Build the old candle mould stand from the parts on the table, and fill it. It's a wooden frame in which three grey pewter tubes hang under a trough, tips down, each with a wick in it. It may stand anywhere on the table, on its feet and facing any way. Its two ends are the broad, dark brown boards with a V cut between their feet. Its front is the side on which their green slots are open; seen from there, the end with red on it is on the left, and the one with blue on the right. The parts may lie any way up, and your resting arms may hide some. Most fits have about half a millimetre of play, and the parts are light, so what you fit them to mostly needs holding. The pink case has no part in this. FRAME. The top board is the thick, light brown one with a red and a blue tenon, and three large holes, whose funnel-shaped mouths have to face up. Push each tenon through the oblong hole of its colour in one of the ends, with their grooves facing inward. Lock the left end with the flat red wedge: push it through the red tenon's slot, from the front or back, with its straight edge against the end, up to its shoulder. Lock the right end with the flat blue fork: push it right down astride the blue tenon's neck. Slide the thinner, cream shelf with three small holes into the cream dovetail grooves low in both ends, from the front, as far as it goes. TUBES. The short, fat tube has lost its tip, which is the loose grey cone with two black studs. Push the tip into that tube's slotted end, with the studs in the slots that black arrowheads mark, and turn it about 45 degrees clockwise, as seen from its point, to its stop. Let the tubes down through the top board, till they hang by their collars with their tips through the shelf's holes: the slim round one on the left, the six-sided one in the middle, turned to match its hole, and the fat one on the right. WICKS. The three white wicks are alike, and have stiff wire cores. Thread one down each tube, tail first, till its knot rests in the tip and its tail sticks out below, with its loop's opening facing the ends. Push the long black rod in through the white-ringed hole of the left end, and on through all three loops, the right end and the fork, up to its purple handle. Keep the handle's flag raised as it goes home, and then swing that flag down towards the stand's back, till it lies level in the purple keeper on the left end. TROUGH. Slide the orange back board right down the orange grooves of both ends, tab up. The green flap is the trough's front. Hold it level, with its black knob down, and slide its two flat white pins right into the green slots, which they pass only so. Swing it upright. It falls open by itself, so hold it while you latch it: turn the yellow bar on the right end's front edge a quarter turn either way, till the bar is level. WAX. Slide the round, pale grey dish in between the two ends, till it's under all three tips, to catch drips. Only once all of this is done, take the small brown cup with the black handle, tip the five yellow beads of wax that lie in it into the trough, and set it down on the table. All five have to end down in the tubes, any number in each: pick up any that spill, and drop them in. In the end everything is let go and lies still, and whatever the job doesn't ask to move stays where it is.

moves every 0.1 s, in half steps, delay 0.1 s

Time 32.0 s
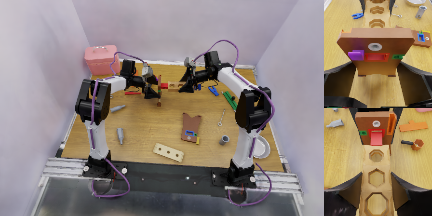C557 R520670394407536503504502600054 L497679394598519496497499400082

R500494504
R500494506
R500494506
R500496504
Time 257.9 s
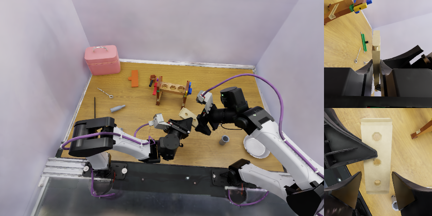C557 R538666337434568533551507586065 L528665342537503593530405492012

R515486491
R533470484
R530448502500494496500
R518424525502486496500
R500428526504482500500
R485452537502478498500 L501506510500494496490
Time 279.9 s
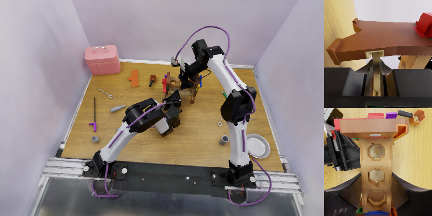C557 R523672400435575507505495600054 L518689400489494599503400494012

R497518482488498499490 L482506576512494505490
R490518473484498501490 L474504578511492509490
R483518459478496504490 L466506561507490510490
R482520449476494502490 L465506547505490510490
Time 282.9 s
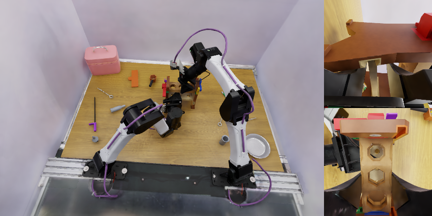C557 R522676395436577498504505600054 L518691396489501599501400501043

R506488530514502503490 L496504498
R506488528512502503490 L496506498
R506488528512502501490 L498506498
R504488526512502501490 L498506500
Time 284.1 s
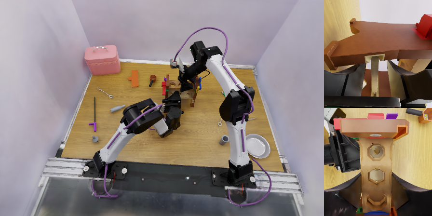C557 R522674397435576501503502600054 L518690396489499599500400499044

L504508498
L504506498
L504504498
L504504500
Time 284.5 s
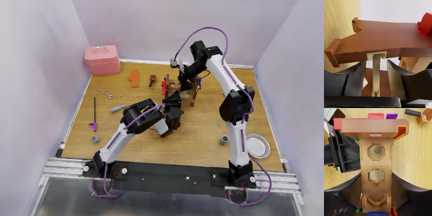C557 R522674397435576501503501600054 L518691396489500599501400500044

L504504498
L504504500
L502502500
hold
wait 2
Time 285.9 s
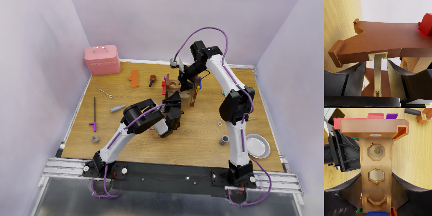C557 R522674397436576502504501600054 L518692396489500599501400500044

L502498446
L500486440
L498470440502496496500
L494460448504496494500
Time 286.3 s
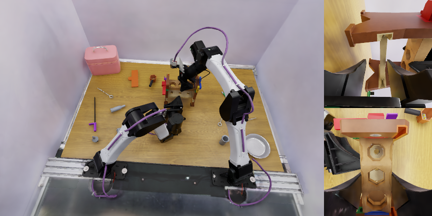C557 R522674397436576502504501600054 L520695388491502600505400502044

L493448458505494490500
L492448475505494490500
L489454485505494490500
R496512498 L487464491503496492500
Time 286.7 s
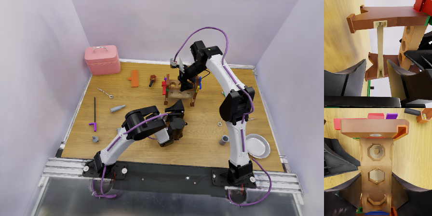C557 R522674397436576502504501600054 L521693382491501600505400502044

R492522497498498502490 L487466493503496492500
R492534497 L492466495503496492500
R496540496498498500490 L492466495503496490500
R498530496 L494466494503498490500
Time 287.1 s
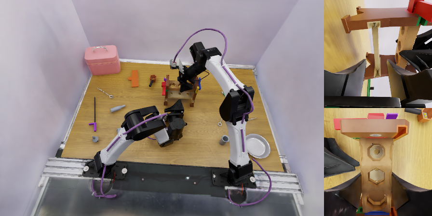C557 R522678397436577501504502600054 L520692382490501600505400502044

R498518498 L494468494503498492500
R496512498504498500490 L496470496503498492500
R498516496 L498484496502498494500
R498512494 L498498498
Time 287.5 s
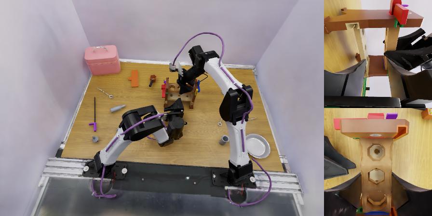C557 R522682398436577501504502600054 L520689382489500599503400501044

R498512494
R497510492
R499508492
R499508492
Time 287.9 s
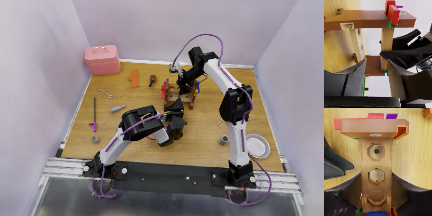C557 R522683398436577501504502600054 L519688381489500599501400500044

R500506494
R500506494
R500506494
R500506494
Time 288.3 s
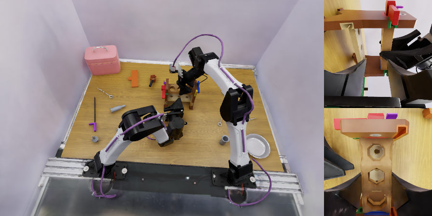C557 R522683398436577501504502600054 L519688381489500599501400500044

R498506496
R498506496
R500506496
R500506498
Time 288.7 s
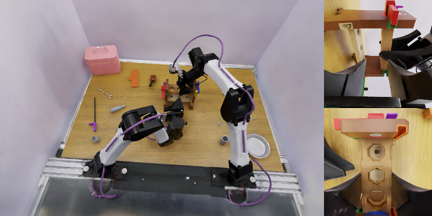C557 R522684397436577502504501600054 L519688381489500599501400500044

R502504498
R502504498
R502504498
R502504498
R500504498
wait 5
R500502498498500500517
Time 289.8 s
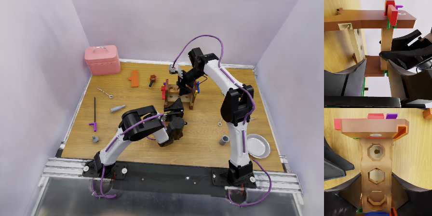C557 R522684397436577502503501600054 L519688381489500599501400501044

R500502498500500500517
R500502498500500500516
hold
hold
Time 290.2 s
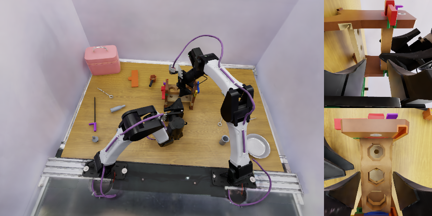C557 R522684397436577502503500600069 L519688381489500599501400501044

hold
hold
hold
hold
hold
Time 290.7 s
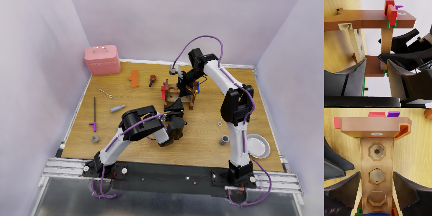C557 R522685397436577501503501600069 L519688381489500599501400501044

R500496500
R500496500
R500496500
R500496500
R500496500
R500496500
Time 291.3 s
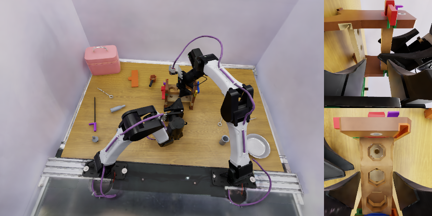C557 R522685397436577501503501600069 L519688381489500599501400501044

R500496500
R500496500
R500496500
R500496500
R500496500
R500496500
R500496500
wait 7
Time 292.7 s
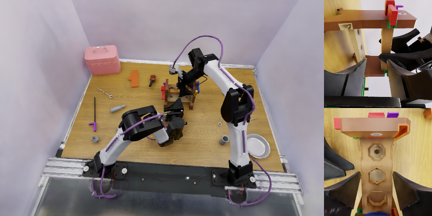C557 R522684397436577502503501600069 L519688381489500599501400501044

hold
R512490501
R522478500500502500500
R530468500
R534458501
R538454503 L497476486503502492500
R540456503 L494454474507506483500
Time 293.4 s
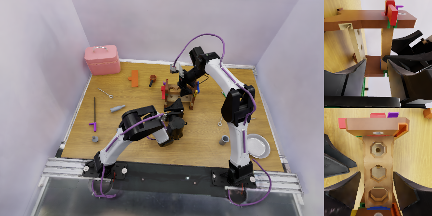C557 R523681397436577502504501600069 L519688381489501599501400501044

R534458498 L489428461508508473500
R526456494 L488396451513512461500
R520460495 L490372451515512453500
R536440493496506506500 L495356454517518457500
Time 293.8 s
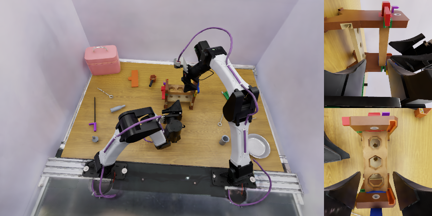C557 R527674398436577504505499600069 L517687377492501600500400501044

R554426494495518510500 L499350458517524465500
R568428493495526514500 L510372477517524485500
R574422491497530518500 L522394494516524501500
R565414485501530520500 L533424508515522519500
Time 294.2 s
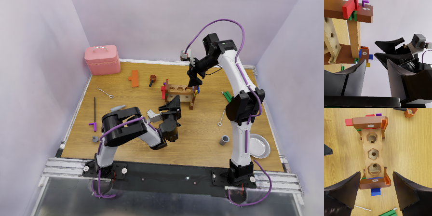C557 R534662398434574511512497599069 L517667371500494600484401494044

R561420487504530524500 L541442517514520531500
R560436496504532524500 L542440527515518535500
R552460502502528522500 L538438527514514529500
R561474512504532524500 L538436529517516535500
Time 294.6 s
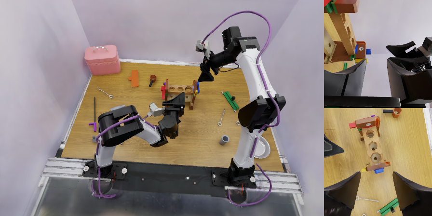C557 R544647394430567524528495596069 L522663373510491599498400491044

R565482515508534527500 L540438531519516539500
R572502519508536527500 L541434537521516545500
R574510525514536527500 L541432539522516549500
R566524529516534527500 L539434539524516550500
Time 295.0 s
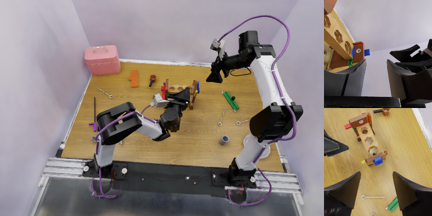C557 R555645392429559537545498589069 L527659378517488598517403485044

R560542528516530525500 L537436537524518552500
R558550522518530523500 L533434538526516552500
R559552516520528523500 L529432538526516550500
R557552506522528520500 L527428536528516550500
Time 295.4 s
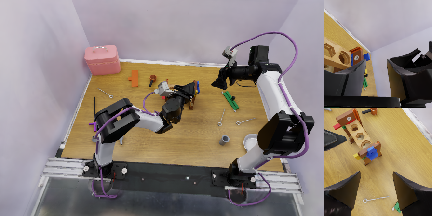C557 R564654390430551550559501581069 L532656385527487596540412477044

R556548498522526520500 L523428534530516548500
R541528507519518515500 L516436523525514534500
R525508516517510509500 L512432523527512534500
R514492527514504503500 L512428525527512536500
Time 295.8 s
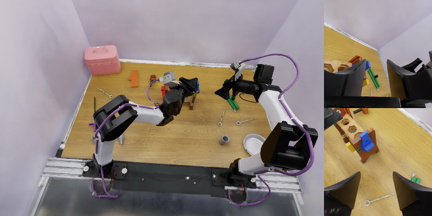C557 R570662386433542562569503573069 L535653390536487592558426467044

R510498521508502501500 L510418531533514540500
R509508513 L505414538535514542500
R509510511 L503416536537514543500
R509512509 L502416532537514543500
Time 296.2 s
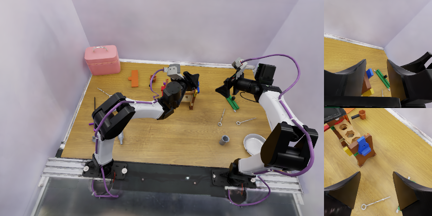C557 R571659388433538564569499572069 L536649396543486589570443457044

R507514508 L500414530539514543500
R504518504 L498414528539514543500
R502516502 L494414529541514543500
R502512500 L492412529543514543500
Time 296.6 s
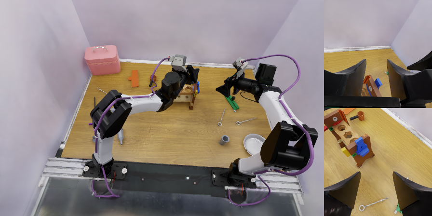C557 R572660389434537565570499572069 L536644402552486584578466447044

R502506500 L490410527543514543500
L488410527545514541500
L484412525545514541500
L478418526545514543500
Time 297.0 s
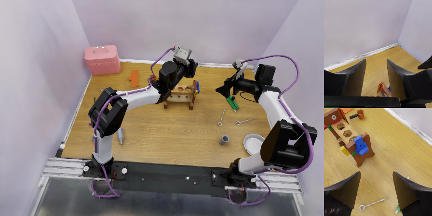C557 R572661389434538565570500572069 L535638407560486579579493439044

L472428530541512545500
L466436533539510545500
L454452535534508548500
L445468538528506550500
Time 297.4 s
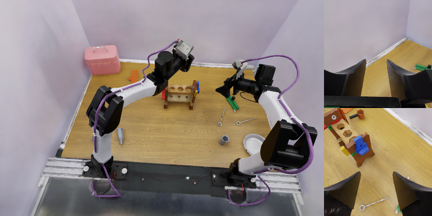C557 R572661389434538565570500572069 L531634413567489574574520436044

L437490539520504549500
L431500537513502545500
L442496526509502535500
L441500520504500532500
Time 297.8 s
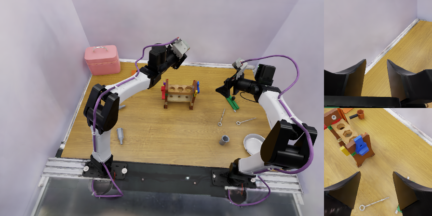C557 R572661389434538565570500572069 L523638420568502573567539436044

L441500516502500528500
L437502517500498526500
L429506515496496524500
L427506513494494523500
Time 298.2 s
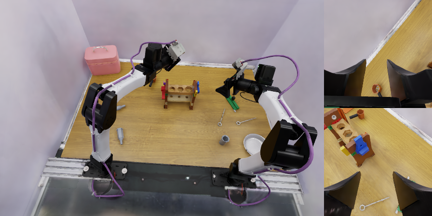C557 R572661389434538564570500572069 L513649423565521573559547434044

L427506511494494523500
L448486506499496514500
L448486502499496512500
L444488500497496512500
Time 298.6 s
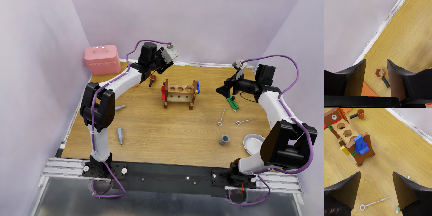C557 R572661389434538564570500572069 L503657425559535573555549432044

L432500501493494515500
L444488502497494510500
L442490496495494512500
L441496490493494513500
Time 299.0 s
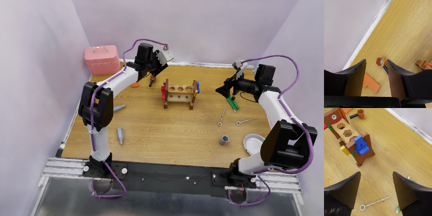C557 R572661389434538564570500572069 L494665425553547571552548429044

L429506487489494517500
L439492494495494510500
L433496489493492513500
L433500483491494515500
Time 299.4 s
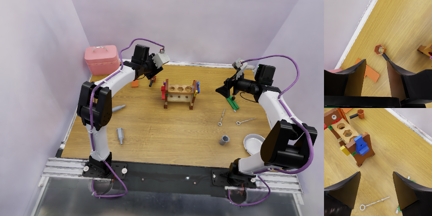C557 R572661389434538564570500572069 L486671423547558567550545426044

L424508476487492517500
L437498483491494513500
L434500477489494513500
L432500471489494515500
